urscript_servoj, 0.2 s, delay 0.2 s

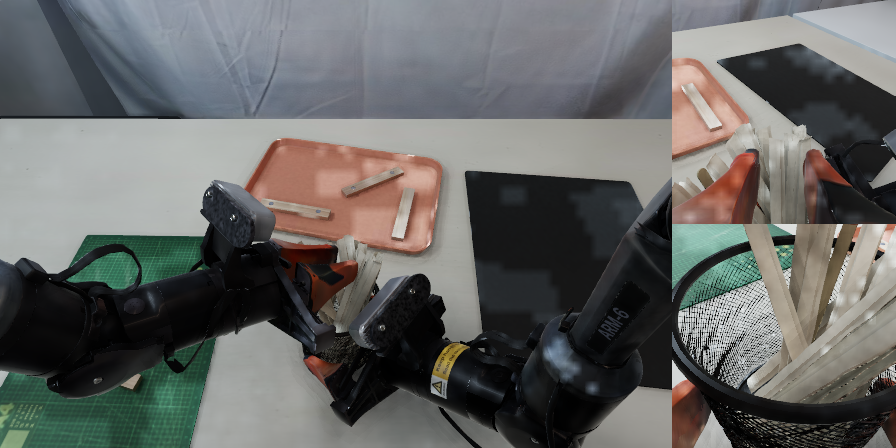R joints 45 116 -21 -6 -64 2, 253 -17 36, 57 69 -45, 77 -64 -1, 87. L joints -33 101 -27 19 -53 -19, 273 -7 133, 55 -79 -29, -78 -60 16, 21. Camera -12 -14 483, 70 1 -72, 0 -100 -1
servoj([0.7922, 2.0332, -0.3663, -0.1014, -1.1180, 0.0357]) # right
rq_move(33) # right
servoj([-0.5715, 1.7609, -0.4673, 0.3304, -0.9276, -0.3336]) # left
rq_move(201) # left

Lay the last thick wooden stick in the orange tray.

rq_move(55) # right
servoj([-0.5454, 1.2987, -0.3733, 0.3415, -0.3403, -0.6938]) # left
rq_move(184) # left
